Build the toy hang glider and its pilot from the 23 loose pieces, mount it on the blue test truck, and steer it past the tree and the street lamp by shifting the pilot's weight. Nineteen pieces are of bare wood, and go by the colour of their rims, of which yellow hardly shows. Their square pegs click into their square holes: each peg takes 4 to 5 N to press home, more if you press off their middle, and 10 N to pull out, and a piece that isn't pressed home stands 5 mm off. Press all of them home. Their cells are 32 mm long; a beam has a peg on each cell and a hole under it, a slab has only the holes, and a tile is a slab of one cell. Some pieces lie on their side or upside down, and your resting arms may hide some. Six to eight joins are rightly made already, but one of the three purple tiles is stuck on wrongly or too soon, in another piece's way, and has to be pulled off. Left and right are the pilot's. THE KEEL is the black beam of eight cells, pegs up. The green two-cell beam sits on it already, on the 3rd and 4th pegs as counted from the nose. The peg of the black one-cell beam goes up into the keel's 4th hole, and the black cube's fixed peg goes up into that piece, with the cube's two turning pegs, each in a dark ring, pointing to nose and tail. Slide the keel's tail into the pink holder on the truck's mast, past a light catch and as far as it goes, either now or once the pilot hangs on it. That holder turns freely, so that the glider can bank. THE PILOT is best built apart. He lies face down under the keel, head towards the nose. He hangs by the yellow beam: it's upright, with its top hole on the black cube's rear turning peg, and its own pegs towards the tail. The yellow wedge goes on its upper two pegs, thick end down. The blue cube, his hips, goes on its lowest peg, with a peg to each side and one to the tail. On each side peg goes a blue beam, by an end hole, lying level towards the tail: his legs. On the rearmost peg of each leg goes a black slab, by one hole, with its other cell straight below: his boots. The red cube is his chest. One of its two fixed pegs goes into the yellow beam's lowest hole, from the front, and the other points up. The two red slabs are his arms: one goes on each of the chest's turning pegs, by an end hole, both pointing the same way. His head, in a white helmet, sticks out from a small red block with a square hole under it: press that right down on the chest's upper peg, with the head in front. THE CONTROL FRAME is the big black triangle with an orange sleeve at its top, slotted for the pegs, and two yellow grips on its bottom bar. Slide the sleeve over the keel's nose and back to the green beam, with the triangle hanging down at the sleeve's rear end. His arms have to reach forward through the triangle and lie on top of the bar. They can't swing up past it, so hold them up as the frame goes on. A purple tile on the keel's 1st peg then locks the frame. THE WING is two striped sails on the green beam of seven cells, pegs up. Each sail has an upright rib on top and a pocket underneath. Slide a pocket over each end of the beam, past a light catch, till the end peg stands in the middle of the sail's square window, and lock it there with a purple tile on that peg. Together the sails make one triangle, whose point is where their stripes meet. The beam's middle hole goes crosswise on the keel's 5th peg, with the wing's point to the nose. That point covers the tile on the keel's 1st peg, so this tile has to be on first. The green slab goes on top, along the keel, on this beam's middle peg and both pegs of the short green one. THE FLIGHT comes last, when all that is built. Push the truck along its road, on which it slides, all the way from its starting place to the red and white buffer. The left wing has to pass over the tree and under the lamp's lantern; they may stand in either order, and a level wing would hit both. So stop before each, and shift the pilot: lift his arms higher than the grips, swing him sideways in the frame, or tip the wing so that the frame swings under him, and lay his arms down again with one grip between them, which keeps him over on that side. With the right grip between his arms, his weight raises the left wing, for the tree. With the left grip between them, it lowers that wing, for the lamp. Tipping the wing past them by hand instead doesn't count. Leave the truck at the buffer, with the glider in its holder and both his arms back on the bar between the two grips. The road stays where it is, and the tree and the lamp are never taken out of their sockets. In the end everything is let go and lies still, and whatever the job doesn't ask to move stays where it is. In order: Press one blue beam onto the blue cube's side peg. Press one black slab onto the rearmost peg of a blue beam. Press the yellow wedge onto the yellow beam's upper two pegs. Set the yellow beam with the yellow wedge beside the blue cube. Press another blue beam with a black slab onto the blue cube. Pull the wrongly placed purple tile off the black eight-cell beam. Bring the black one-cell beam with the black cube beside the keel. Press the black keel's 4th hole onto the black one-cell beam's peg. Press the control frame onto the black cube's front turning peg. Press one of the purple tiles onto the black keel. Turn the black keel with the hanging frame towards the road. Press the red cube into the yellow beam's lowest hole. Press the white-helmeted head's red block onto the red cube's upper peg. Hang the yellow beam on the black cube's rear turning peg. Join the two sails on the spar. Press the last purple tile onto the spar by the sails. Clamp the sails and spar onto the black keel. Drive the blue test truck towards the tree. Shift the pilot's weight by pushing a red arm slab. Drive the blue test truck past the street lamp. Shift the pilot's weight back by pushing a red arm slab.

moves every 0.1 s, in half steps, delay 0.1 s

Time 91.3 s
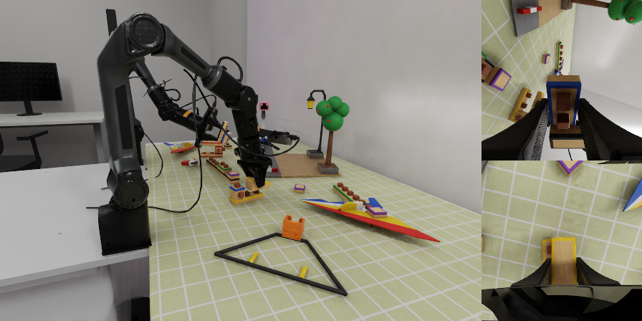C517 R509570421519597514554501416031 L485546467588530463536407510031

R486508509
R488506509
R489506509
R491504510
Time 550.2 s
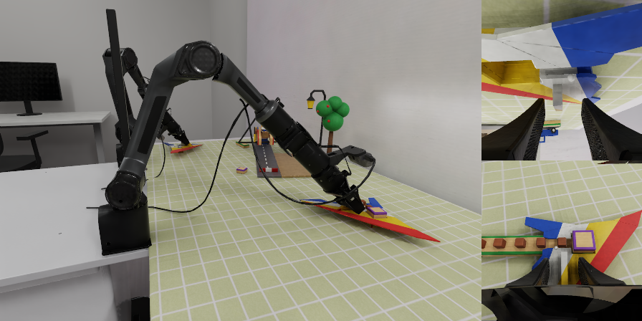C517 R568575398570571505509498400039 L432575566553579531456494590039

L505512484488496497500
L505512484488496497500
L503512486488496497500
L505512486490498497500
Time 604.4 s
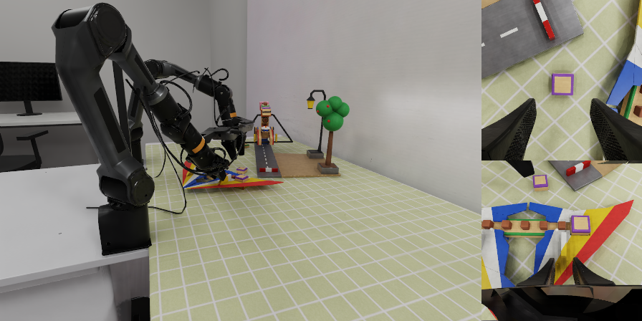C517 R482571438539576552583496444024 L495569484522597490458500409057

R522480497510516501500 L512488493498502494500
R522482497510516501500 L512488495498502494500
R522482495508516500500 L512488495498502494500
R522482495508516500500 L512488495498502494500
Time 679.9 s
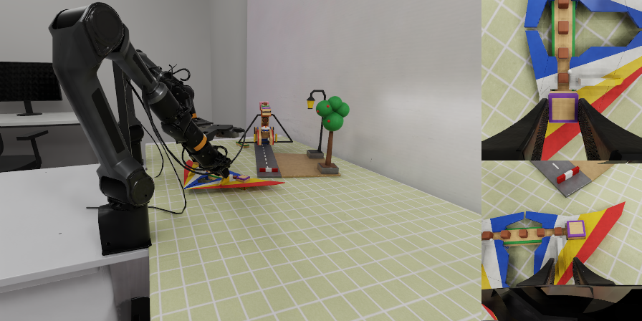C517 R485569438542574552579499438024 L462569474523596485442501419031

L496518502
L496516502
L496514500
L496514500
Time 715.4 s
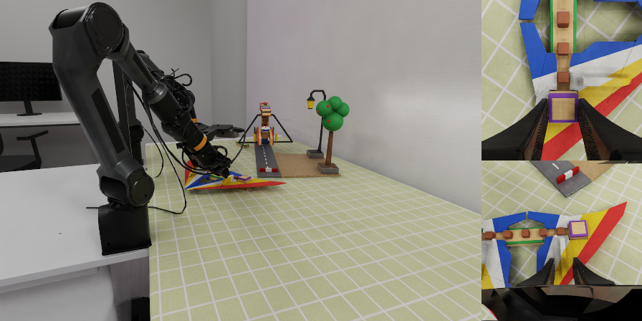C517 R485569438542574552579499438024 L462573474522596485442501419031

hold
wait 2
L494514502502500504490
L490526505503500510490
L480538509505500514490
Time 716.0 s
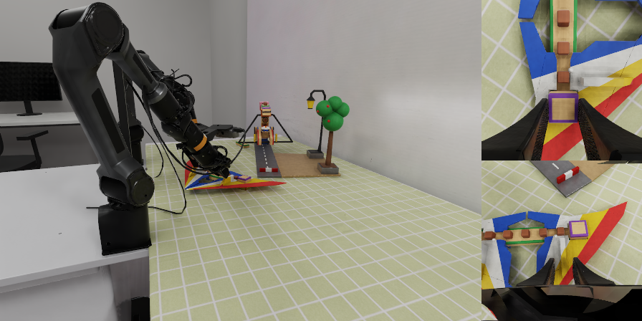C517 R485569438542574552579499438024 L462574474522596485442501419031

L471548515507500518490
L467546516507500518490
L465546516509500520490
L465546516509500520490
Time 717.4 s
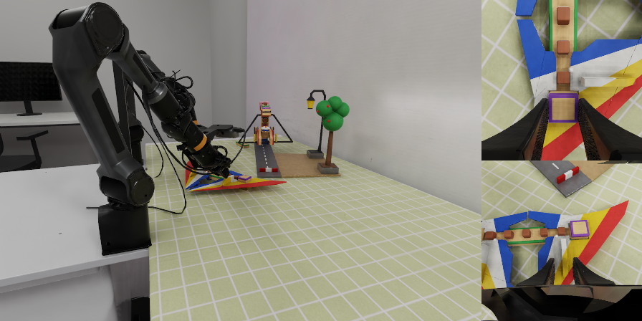C517 R485569438542574552579499438024 L462575473522596485442501419031

L506496500
L506496498
L506496500
L506496500
L506496500
L506496500
L506496500
L504496498
L502496498
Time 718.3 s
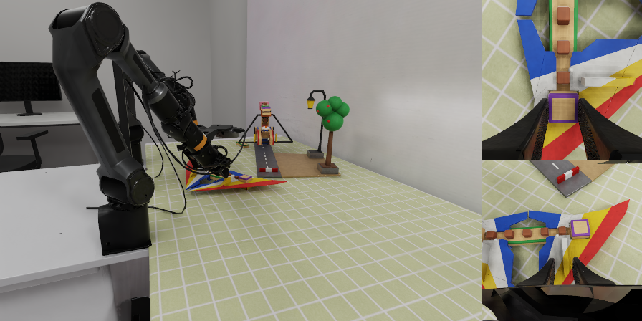C517 R485569438542574552579499438024 L463575473523596484442501419031

L502498500
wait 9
L500498498500500500517
L500498498500500500517
L502498500500500500515
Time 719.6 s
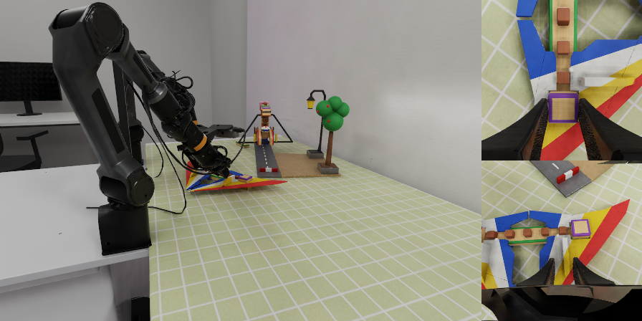C517 R485569438542574552579499438024 L463575473524596484442501419039

hold
hold
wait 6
L494474506
L488448509
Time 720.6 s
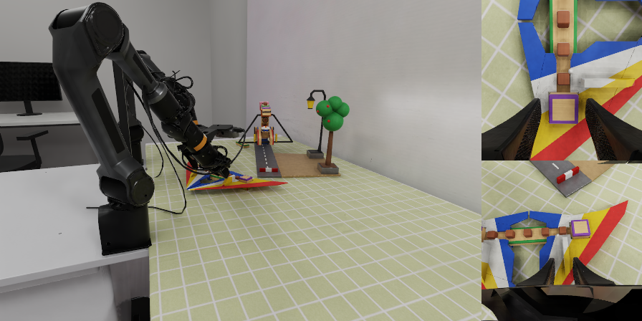C517 R485569438542574552579499438024 L463574473524596484442501419047

L492440538502490494540
L499446564503480488540
L517474605503466478537
L525500631505456474518
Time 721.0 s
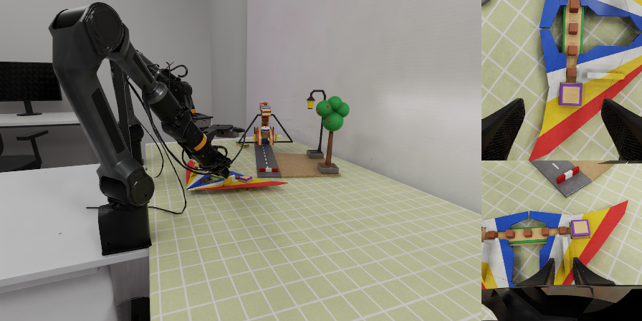C517 R485569438542574552579499438024 L463564478530594485447503415087

L534516650506448470506
L540518654506446466500
L544516656504446464500
L544514656504448466500
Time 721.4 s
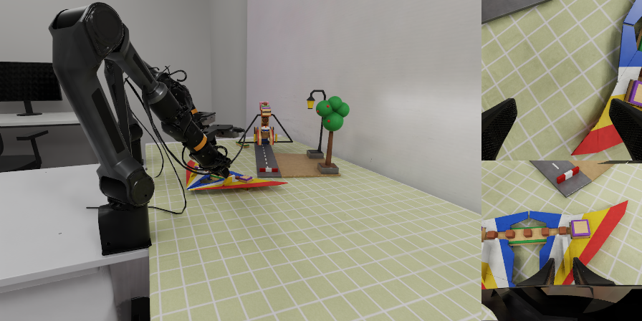C517 R485569438542574552579499438024 L469566502547588499475512404099

L542512654504450466500
L540516654502452468500
L538520654502456470500
L540520652500460470500
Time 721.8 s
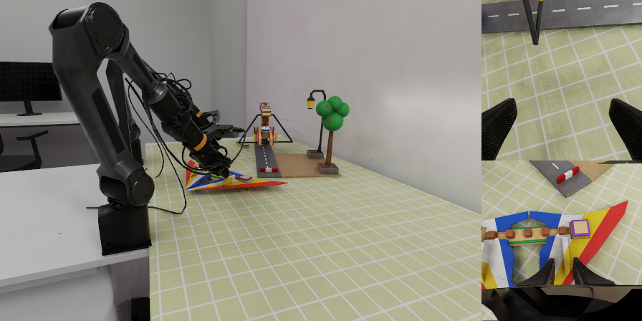C517 R485569438542574552579499438024 L476566528561578516507515401099

L540518652498464468500
L542514652498468466500
L546508649498474464500
L547504643498476462500
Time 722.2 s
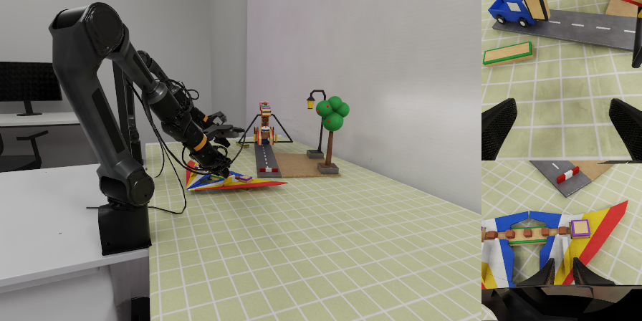C517 R485569438542574552579499438024 L482570554568567530530511405099

L543506628498482464500
L540506612498486466500
L540512586499492474500
L539516564499496480500
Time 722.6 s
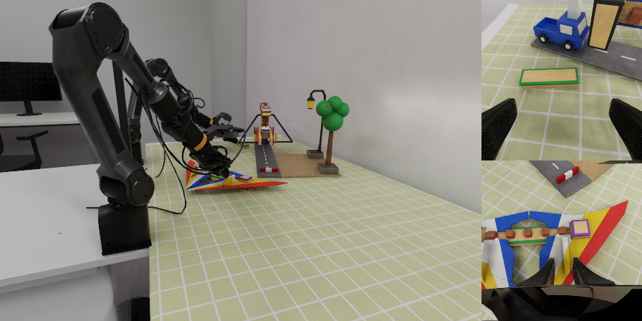C517 R485569438542574552579499438024 L489571576575555538543503410099

L528512536501500488500
L515506515500502494500
L506502502
L504502500
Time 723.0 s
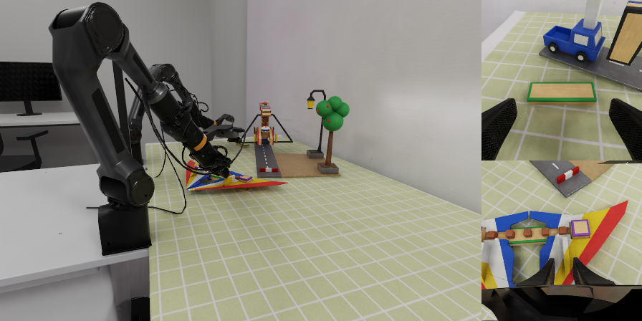C517 R485569438542574552579499438024 L493573582577550539544501410099

L502504500
L502504500
L502504500
L502504500
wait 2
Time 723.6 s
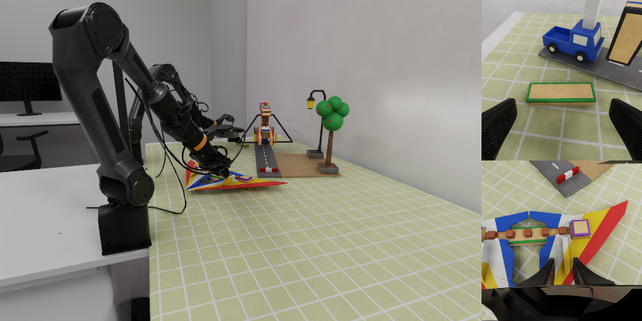C517 R485569438542574552579499438024 L493573582578550538544501410099

hold
hold
hold
hold
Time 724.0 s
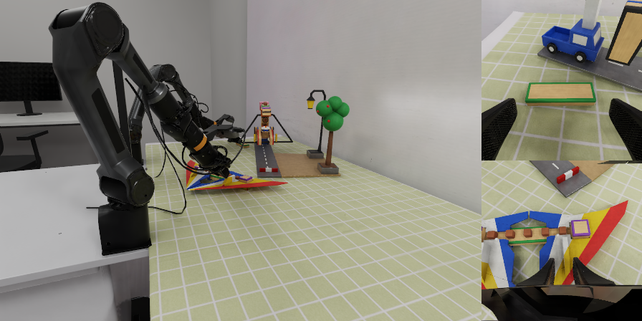C517 R485569438542574552579499438024 L493573582578550538543501410099

L504502502
L510506505
L514508507500498498500
L514510507
L516508507
L516506505
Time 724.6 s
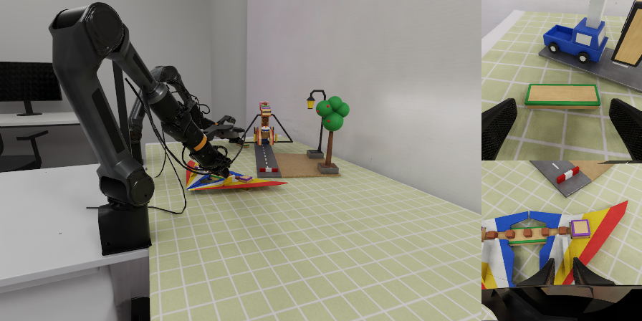C517 R485569438542574552579499438024 L494575583578549539545500410099

L512504503
L512504503
L514506501
L516508503
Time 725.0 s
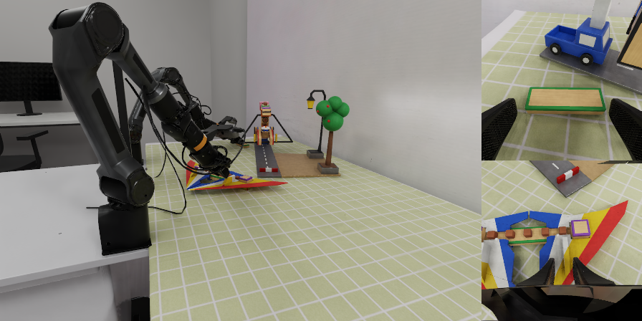C517 R485569438542574552579499438024 L496576585578549539545500411099

L516510503
L516512503
L516510503
L516510503
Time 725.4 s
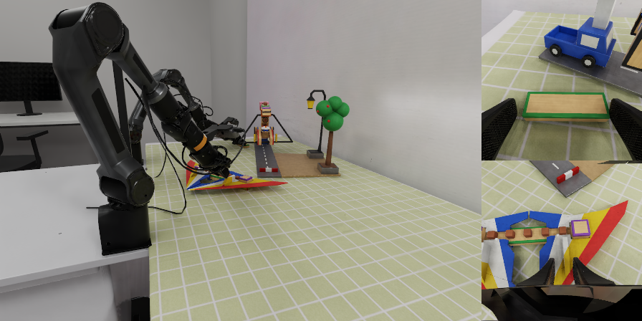C517 R485569438542574552579499438024 L498577586578548539545500411099

L516510503
L516512501
L514514501500498502500
L512514501
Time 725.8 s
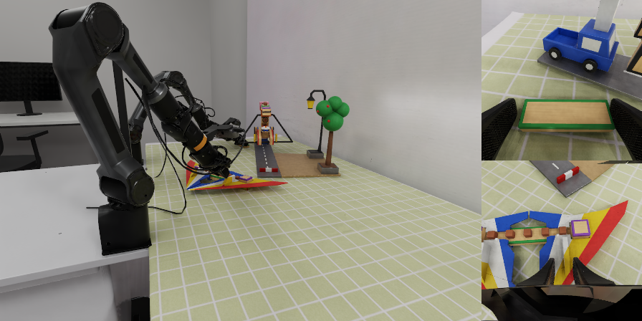C517 R485569438542574552579499438024 L501578587579547539545500411099

L506514498500500504460
L502514496500500504460
L498514494500500506460
L498516494498500506460
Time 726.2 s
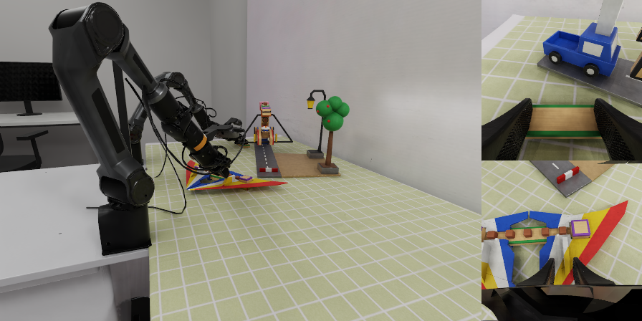C517 R485569438542574552579499438024 L502578588579546540545500411058

L498514492498500506460
L496516494498500506465
L496516494498500506481
L496516494498500506500
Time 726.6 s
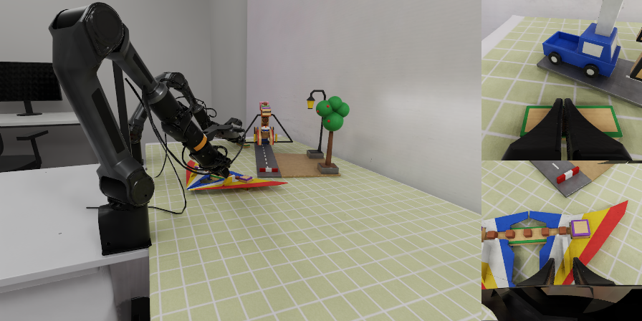C517 R485569438542574552579499438024 L503578588579546540545500411001

L496514492498500506500
L496514492498500506500
L496514494498500506500
L496514494498500506500
L496514494
L496514494498500506500
L496514494498500506500
L496514494
L496514494
L496512494
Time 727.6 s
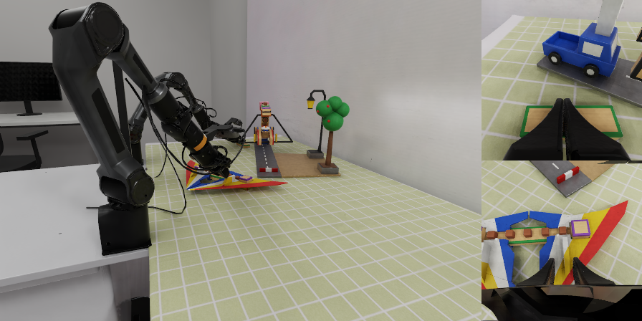C517 R485569438542574552579499438024 L503578588579546540545500411000

L496512494
L496510494
L498508494
L498508494
L498508494
L498510494
L498508494
L498508494
L498508494
L498508494
L498508494
L498508494
L498508496498500502540
L498508496498500502540
L498508496498500502540
L496508498500500502540
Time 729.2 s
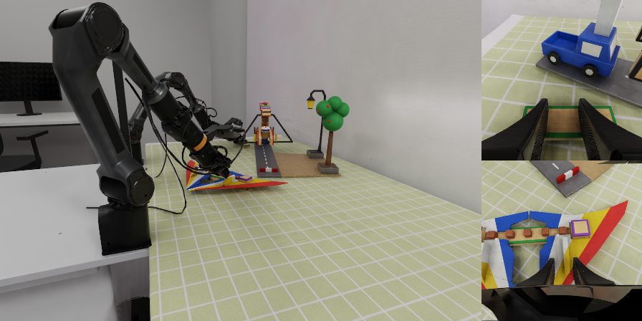C517 R485569438542574552579499438024 L503578588579546540545500411038

L496508496500500502540
L496508498500500502538
L494510500498500502522
L494510500498500502508
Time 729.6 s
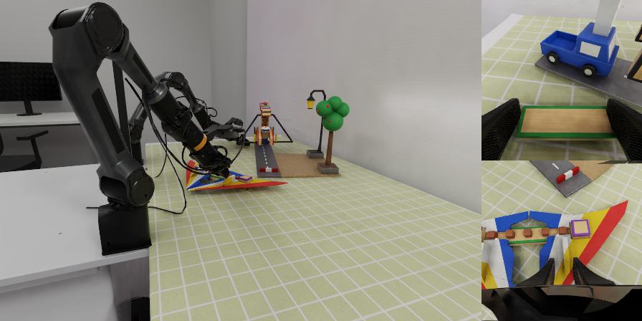C517 R485569438542574552579499438024 L503578587579547540546500411095

L494510500
L494510500
L494510500
L494508500
L494510500
L494510500
L494508500
L494510500
L494510500
L494510500
L494510500
L494508500
L494508500
L494508500
L494508500
L494508500
L494508502
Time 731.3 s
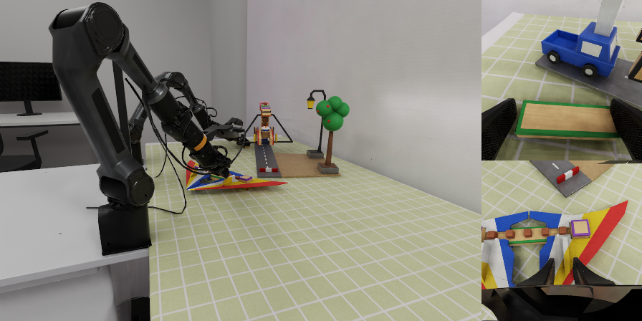C517 R485569438542574552579499438024 L503578587579547540546499411099

L496508500
L496508500
L496508500
L496508500
L496508500
L496508500
L496508500
L496508500
L496508500
L496508498
L496506498
L484496493
L471484488500500500500
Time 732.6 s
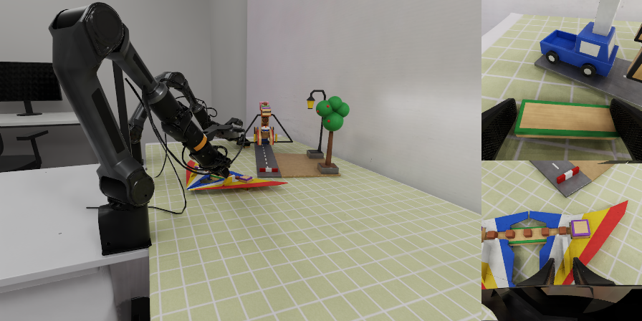C517 R485569438542574552579499438024 L503578587579547540545499411099

L463478486
L466474490
L482448501505498490500
L492446508505496488500
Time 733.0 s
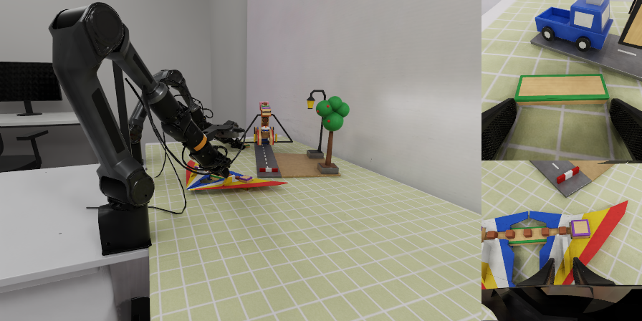C517 R485569438542574552579499438024 L496582582576553537543501410099

L497444510507496486500
L501442510507496484500
L499440512507496484500
L499438512505496484500
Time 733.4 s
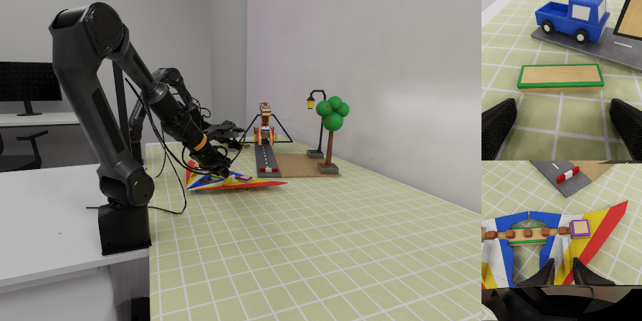C517 R485569438542574552579499438024 L493582580575555537543501410099

L501436514507496482500
L507436514507496482500
L511440517507496482500
L515438519507496482500
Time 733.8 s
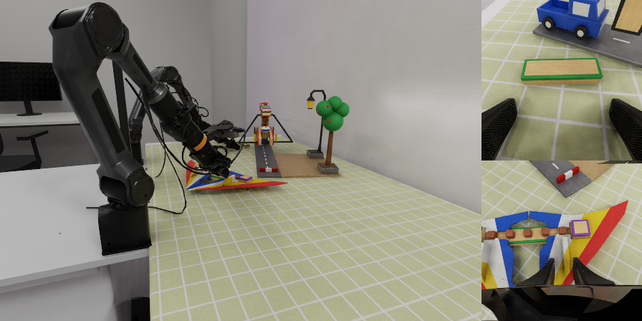C517 R485569438542574552579499438024 L490581580575555537543501410099

L517440519507496482500
L517440519507496482500
L517442519507496482500
L517442519507496482500
L517442519507496482500
L517442519505496482500
L517442519505496482500
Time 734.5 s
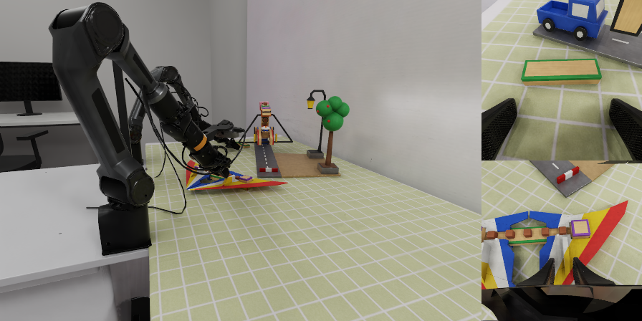C517 R485569438542574552579499438024 L490580580575555537543502410099

L515450517505496482500
L515454517505496484500
L515456515505498484500
L513458515505498486500
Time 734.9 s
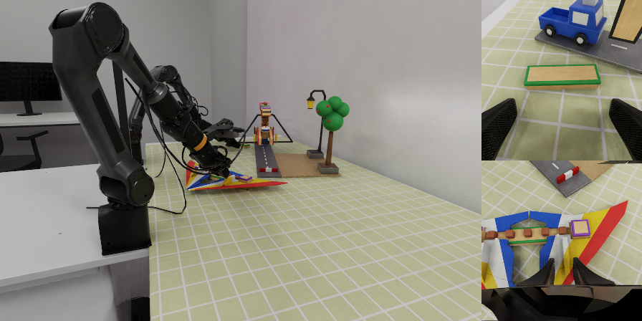C517 R485569438542574552579499438024 L491579580576554537543502410099

L513458515505498486500
L515458515505498486500
L515458515505498486500
L515458515505498486500
L515458513505498486500
L515458513505498486500
L513462513503498488500
L513466513503498488500
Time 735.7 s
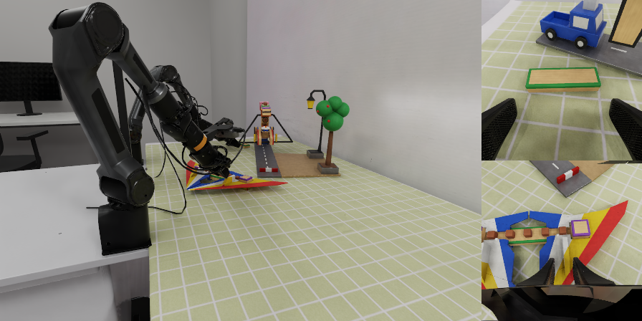C517 R485569438542574552579499438024 L491578580576553538543502410099

L511468513503498488500
L513468511505498490500
L513468511505498490500
L513470511505498490500
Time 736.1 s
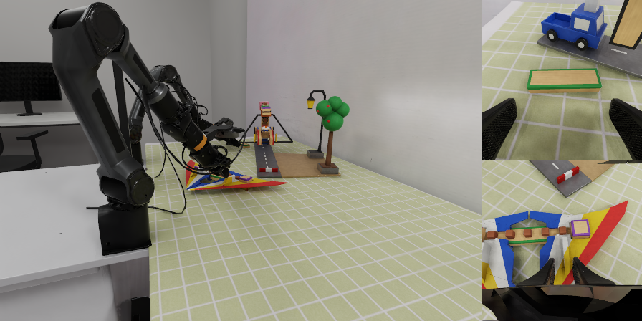C517 R485569438542574552579499438024 L491577581576552538544501410099

L513470511503498490500
L516470507503498490500
L518470505501498490500
L518470507501498490500
L516470509501496490500
L514470507502498492500
L514472507502498492500
L514472507502498492500
L514474507502498492500
L514474507502498492500
L514474507502498492500
L514474507502498492500
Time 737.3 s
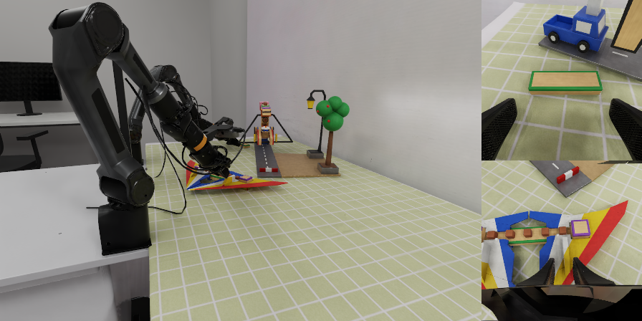C517 R485569438542574552579499438024 L491577581576552539545500411099

L514474507502498492500
L512476505502500494500
L510478505
L510480503
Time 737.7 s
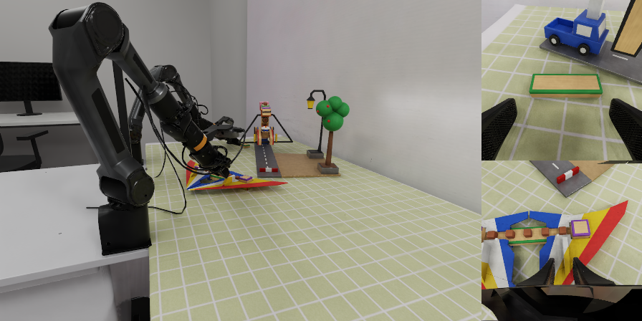C517 R485569438542574552579499438024 L491576582577551539545500411099

L510482503
L508484502
L508484502
L508484502
L508484502
L508484502
L508486502
L506490502
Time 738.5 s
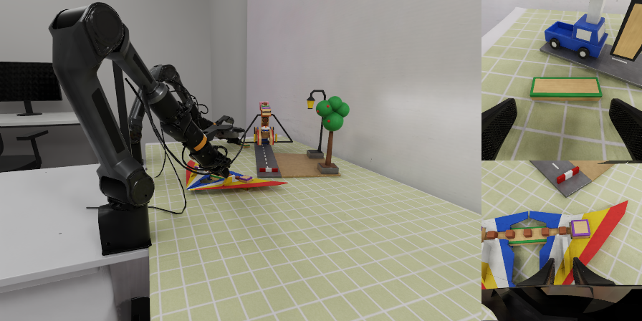C517 R485569438542574552579499438024 L492575582577550539545500411099

L504494500
L502496498
hold
hold
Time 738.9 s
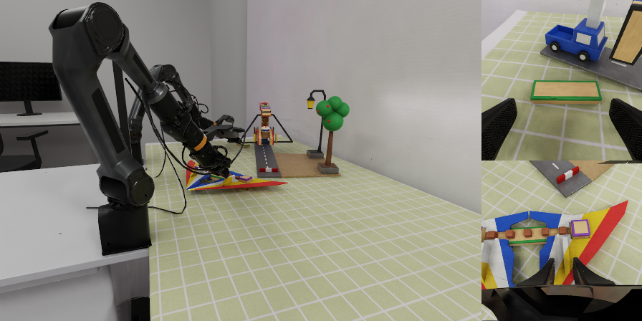C517 R485569438542574552579499438024 L492574582578549540546500411099

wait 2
L506502500
L512506503
L516508505
L514516507498500500500
L512522507
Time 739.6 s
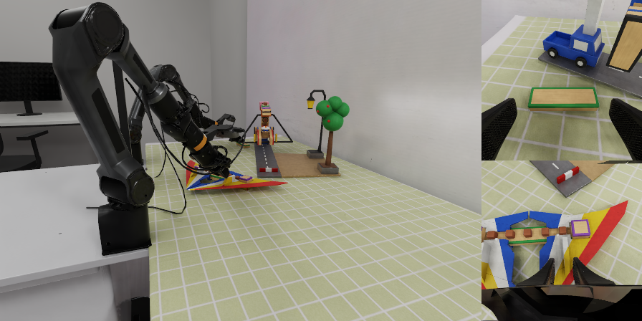C517 R485569438542574552579499438024 L495573582579547539545500411099

L512524509
L514522507
L514522507
L512522507
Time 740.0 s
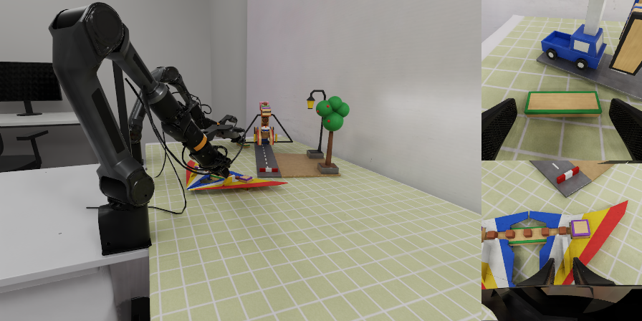C517 R485569438542574552579499438024 L497574583579547539544500410099

L512524509496498502500
L510524509
L512524509
L506522506
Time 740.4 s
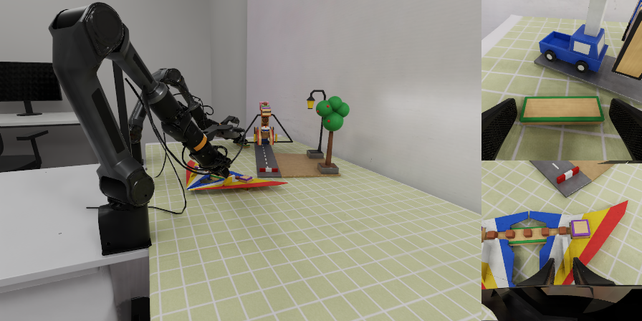C517 R485569438542574552579499438024 L500575584579547539544499410099

L506522506
L508522506
L510524509
L512524509
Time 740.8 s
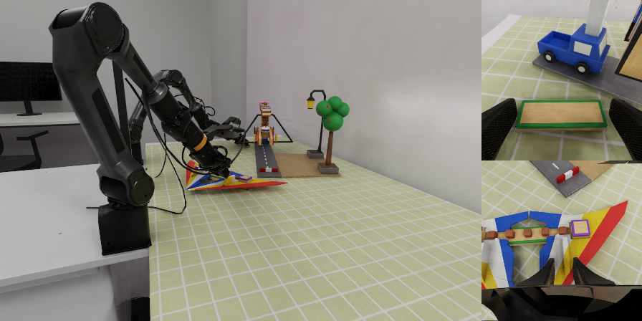C517 R485569438542574552579499438024 L502576585580547538544499410099

L510524509
L504522506
L500520504
L496518504
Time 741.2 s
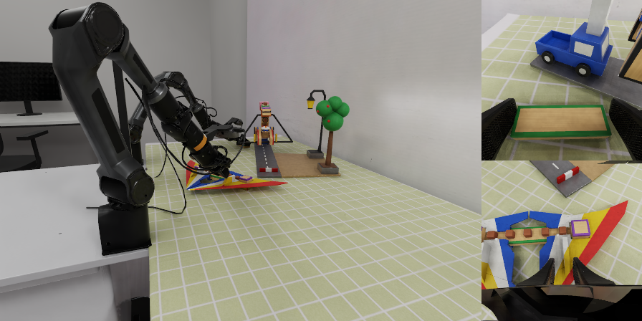C517 R485569438542574552579499438024 L503577586579547538544499410099

L496516504
L496516504
L496516504
L496516502
L496516502
L496514502
L496512502
L498512502
